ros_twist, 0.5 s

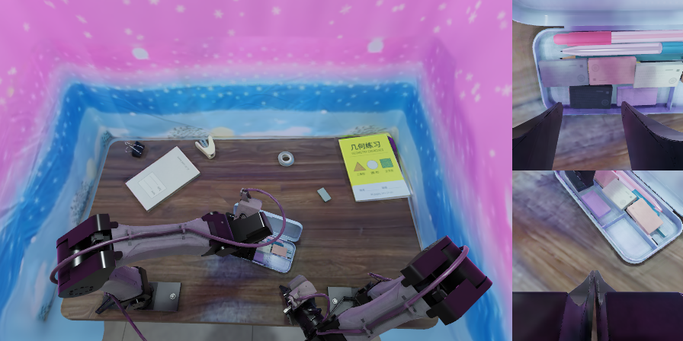R 23 -77 49, 75 58 -33, 60 -80 -2, 0. L 139 42 42, 38 -13 -91, -32 -95 1, 57. Camera -90 -18 891, 49 2 -87, 3 -100 -1

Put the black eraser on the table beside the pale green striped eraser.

right_twist: {linear: {x: 0.000, y: 0.000, z: 0.000}, angular: {x: 0.00, y: 0.00, z: 0.00}}
right_gripper: {position: 0.000}
left_twist: {linear: {x: -0.003, y: 0.006, z: -0.018}, angular: {x: 0.06, y: 0.02, z: 0.01}}
left_gripper: {position: 0.058}
